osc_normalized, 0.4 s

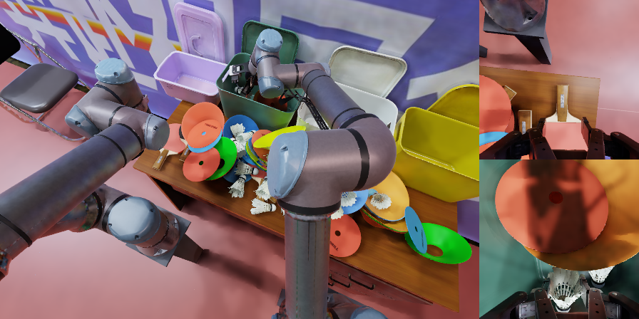R 657 264 88, 16 28 -95, -99 11 -13, 45. L 258 457 124, -1 0 -100, -9 100 0, 55. Camera -13 8 804, 43 18 -88, 41 -91 1

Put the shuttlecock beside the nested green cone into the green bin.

[0.003, 0.008, -0.044, 0.000, 0.000, 0.000, 0.87, -0.001, -0.001, -0.003, -0.003, 0.005, 0.001, -0.25]
